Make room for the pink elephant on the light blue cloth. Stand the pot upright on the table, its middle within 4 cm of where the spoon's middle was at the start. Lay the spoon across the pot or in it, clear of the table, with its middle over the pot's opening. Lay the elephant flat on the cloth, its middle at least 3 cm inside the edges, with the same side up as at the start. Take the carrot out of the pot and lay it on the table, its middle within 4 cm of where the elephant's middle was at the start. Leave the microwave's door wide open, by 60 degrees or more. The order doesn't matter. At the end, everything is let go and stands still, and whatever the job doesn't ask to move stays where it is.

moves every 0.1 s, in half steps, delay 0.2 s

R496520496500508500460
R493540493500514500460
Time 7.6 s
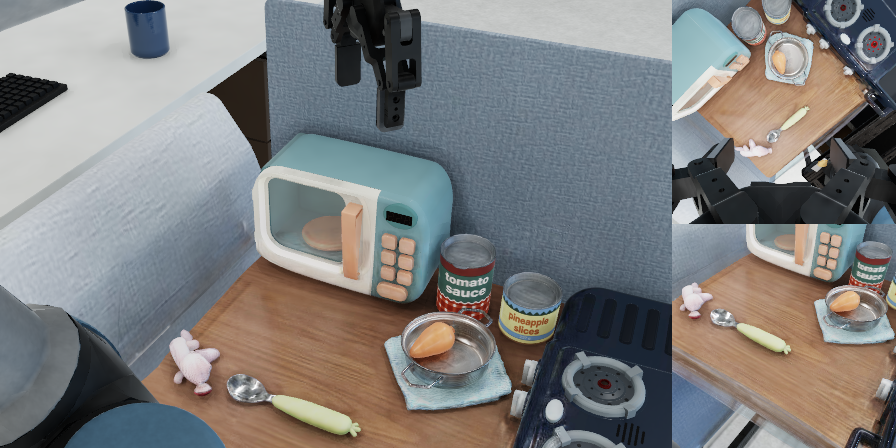C534 R506581411501600501534501406085

R485584483500530500460
R478624476500544502490
R473662468500558502466
R467690463498568502482
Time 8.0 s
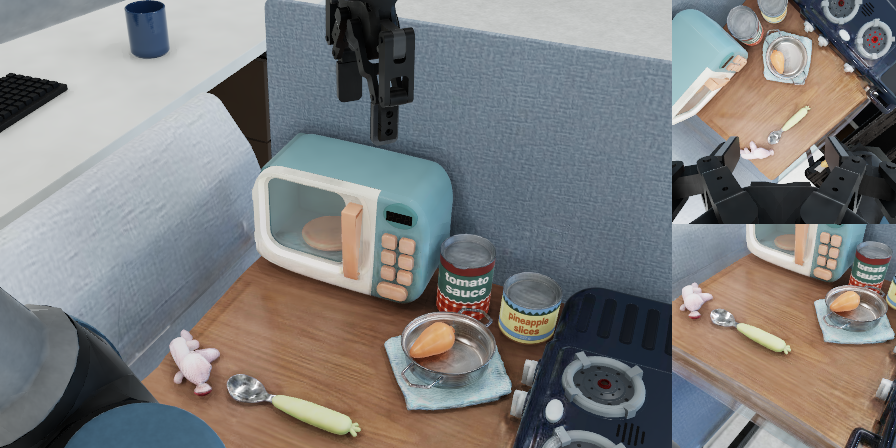C534 R505587410502600502526501404060

R465706459498574502500
R461716457498578502500
R461716457500578504500
R461714457500578504500
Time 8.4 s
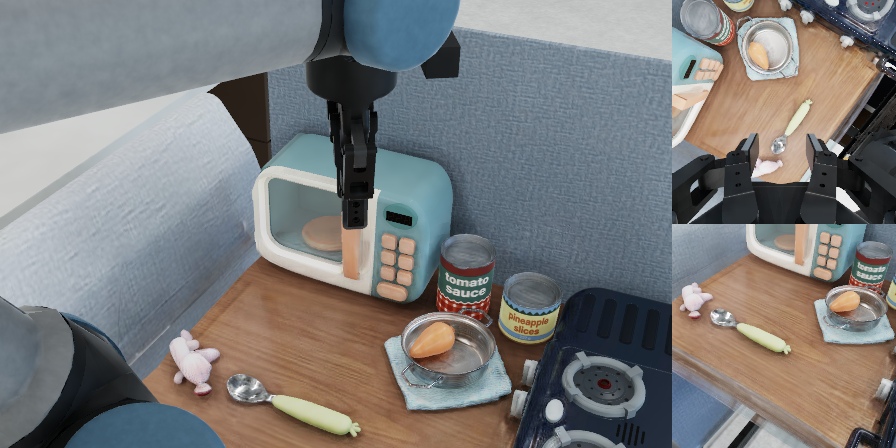C534 R502609406501600501498501400042

R463694459500570502500
R467676463500564502500
R472638470500550502500
R476608476498538502500
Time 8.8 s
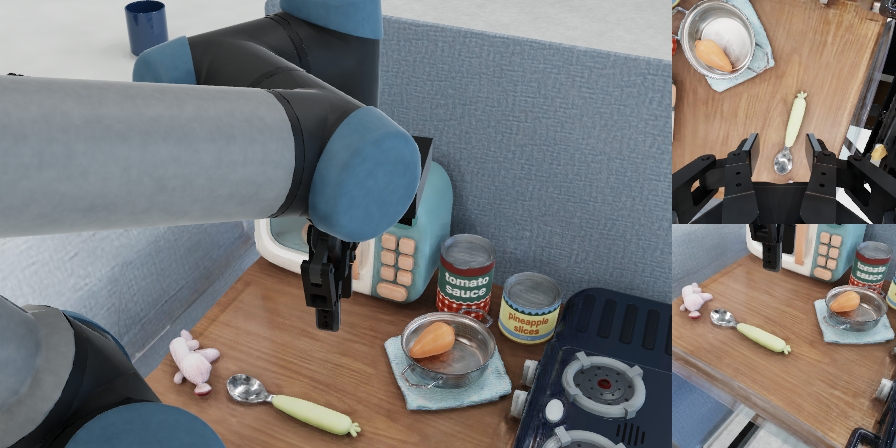C534 R498633401501600501468501405042

R483572483498524502500
R487546489498514502500
R493526493500508502500
R494516496
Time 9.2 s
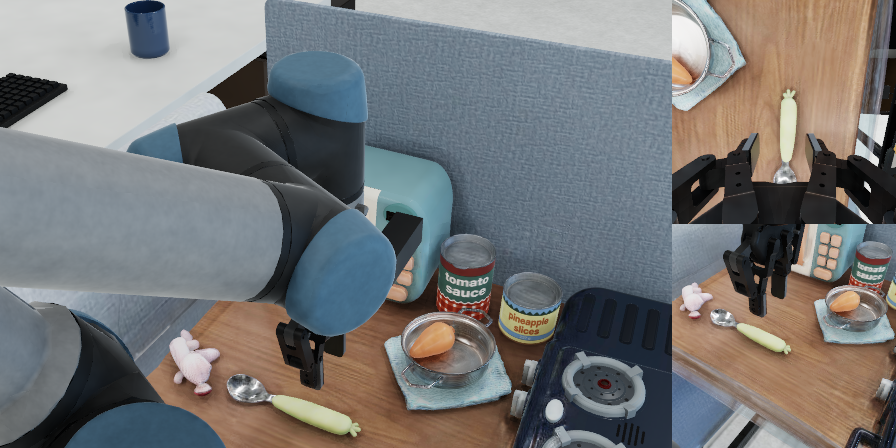C534 R496645399501600500454501411042

R494510496
R496508496
R496506496
R496502498
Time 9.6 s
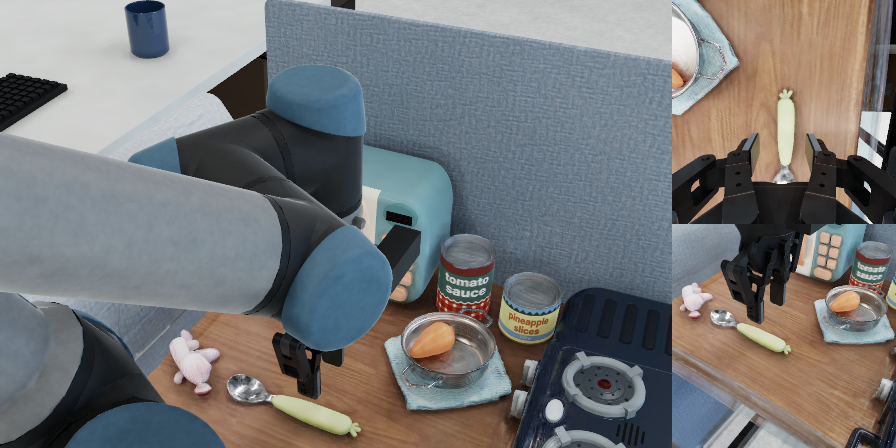C534 R495647399500600501453501412042

hold
hold
hold
hold
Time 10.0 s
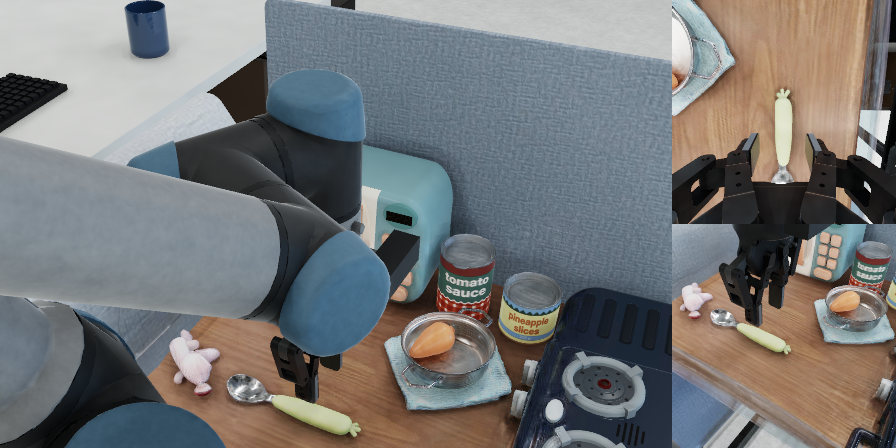C534 R495647398500600500452500412042

hold
R500520502
R498540502
R498558502
R496572502
R498568502
R498560500
R498542500
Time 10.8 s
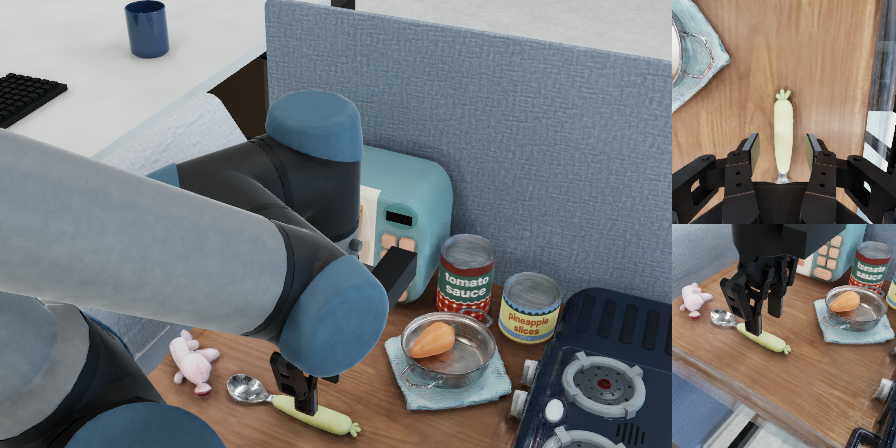C534 R494654399500600501452500412042

R498528500
R498516500
R498508500
R500504500500500500460
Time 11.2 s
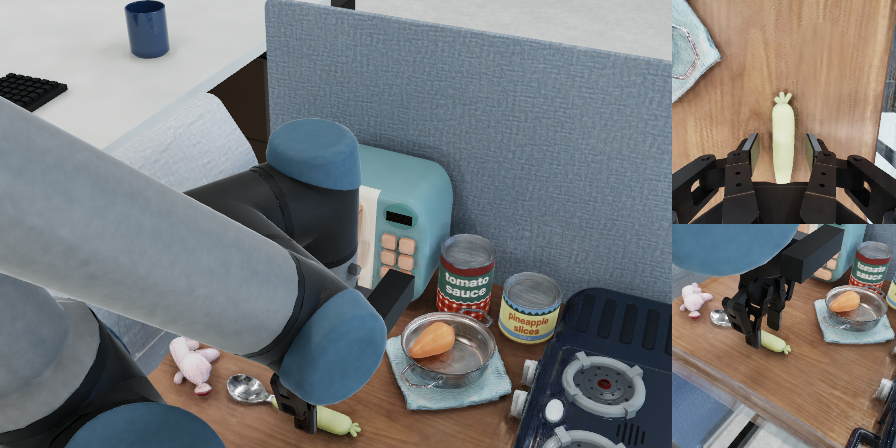C534 R494659399500600501452500412042

R500502500500500500460
R500500500500500500460
hold
R500498500500500500467
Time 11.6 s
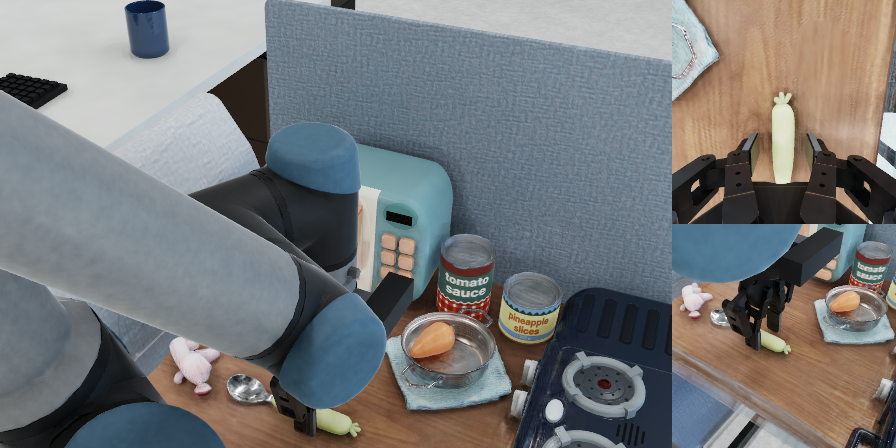C534 R494659399500600501452500412033

R500500500498500500481
R500500500498500500481
R500500500500500500481
hold
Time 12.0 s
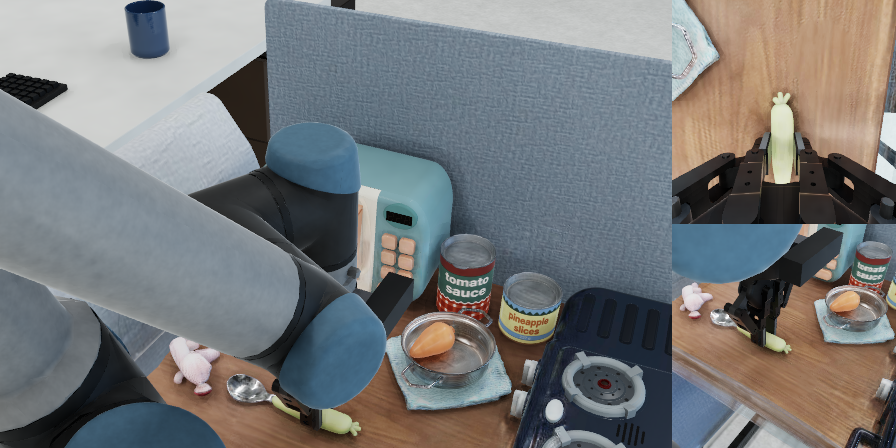C534 R494659399500600500452500412019

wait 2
R500482500
R500466502
R503452512500496500490
R506442523500492500490
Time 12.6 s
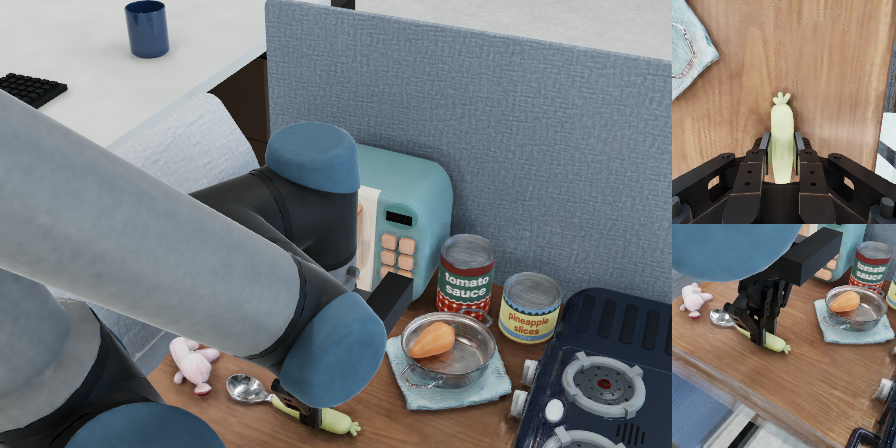C534 R494658399500600500452500412019

R510448553500474500490
R514456577500456498490
R517470610500438498490
R521482634500424498490
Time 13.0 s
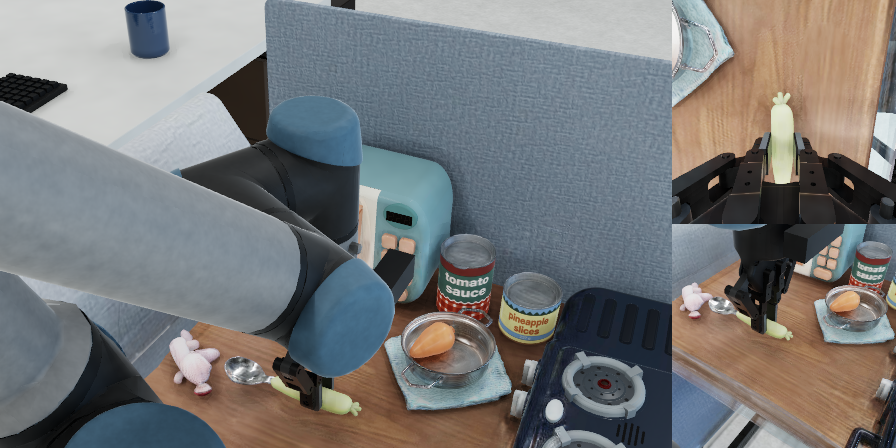C534 R494652402499600500458500409019

R519492628500424498490
R518498616500428500490
R514514594500446500490
R512526575500464500490
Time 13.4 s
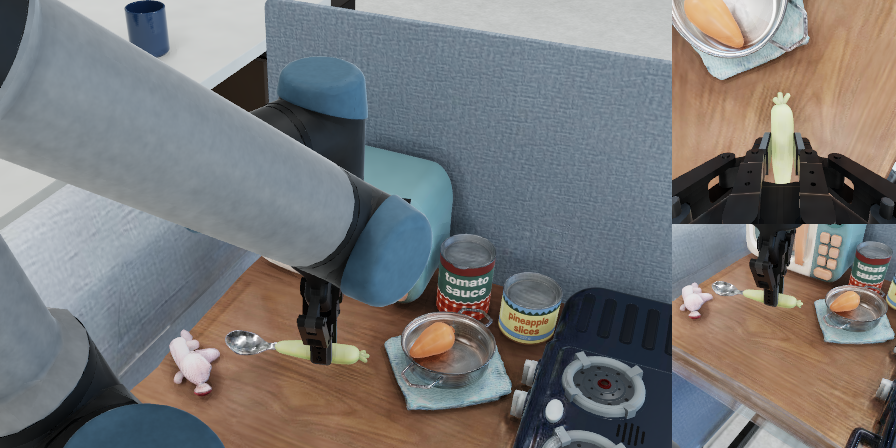C534 R497651416500600500487500401019

R510536553500478498490
R507542535502488498490
R504540520502494498490
R505536512
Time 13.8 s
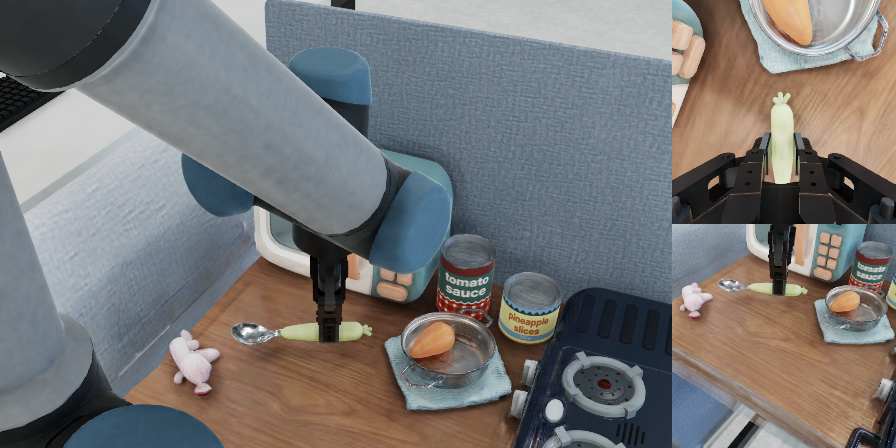C534 R498654424499600500501500400019

R501526506
R502518504
R500510502
R500506502
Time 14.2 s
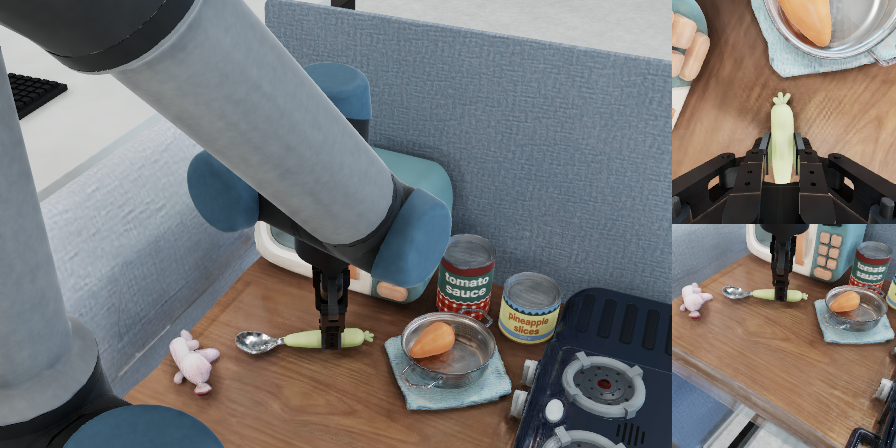C534 R498658426500600500503500400019

hold
hold
hold
hold
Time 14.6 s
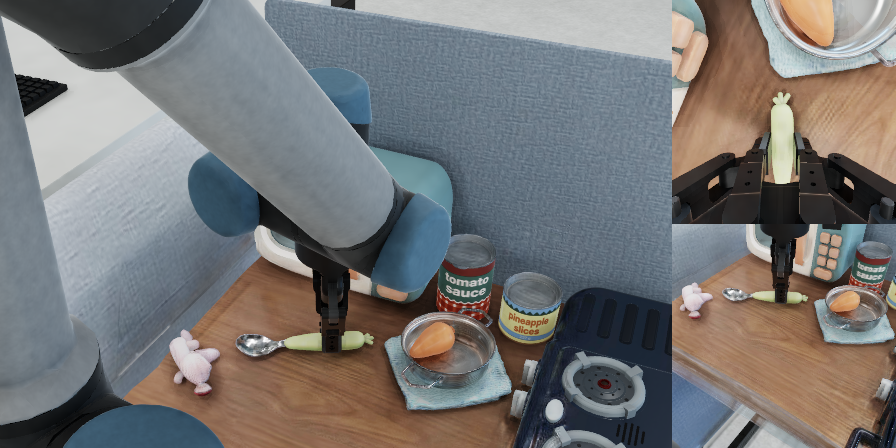C534 R498659426500600500503500400019

hold
R500498500500500500519
R500498500500500500519
R500498500500500500519
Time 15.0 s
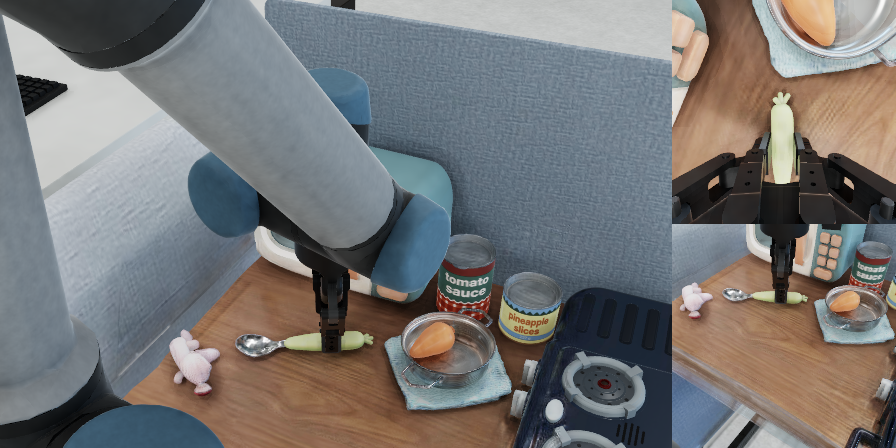C534 R498659426500600500503500400019

R500498500500500500519
R500478500500500500519
R500458500
R515428493500496500500
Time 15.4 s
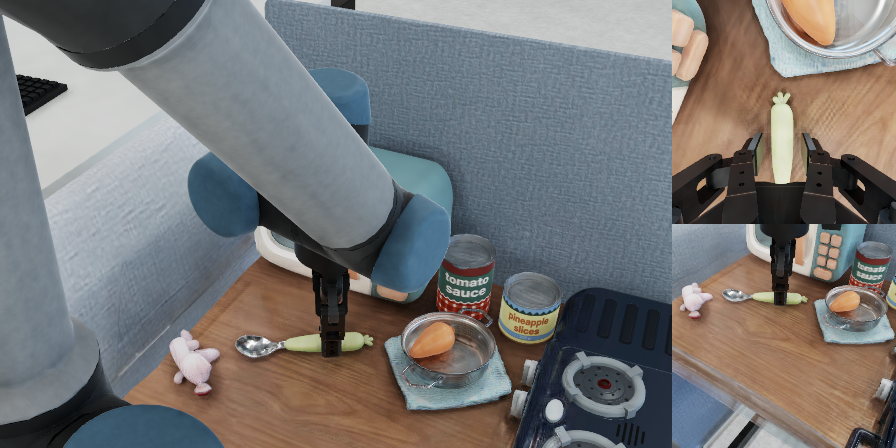C534 R498659426500600500503500400038

R531406487500492500500
R573416462500480500486
R613432441500468500486
R647454422500458500486
